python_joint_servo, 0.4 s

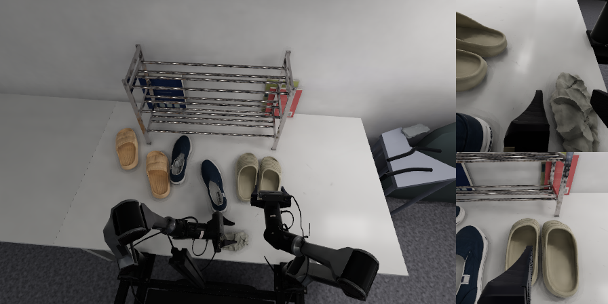R joints 54 67 -18 80 -50 -50, 272 -197 165, 93 2 -37, 3 -100 1, 96. L joints -61 102 -26 25 -43 -8, 123 -65 59, 13 -86 -50, -99 -15 0, 65. Camera -134 -47 1042, 54 2 -84, 6 -100 2
right.servo_j([0.942, 1.161, -0.305, 1.404, -0.873, -0.880])
right.gripper.move(0.096)
left.servo_j([-1.066, 1.776, -0.454, 0.432, -0.745, -0.146])
left.gripper.move(0.065)

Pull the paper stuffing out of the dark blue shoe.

right.gripper.move(0.097)
left.servo_j([-1.002, 1.528, -0.466, 0.631, -0.602, -0.353])
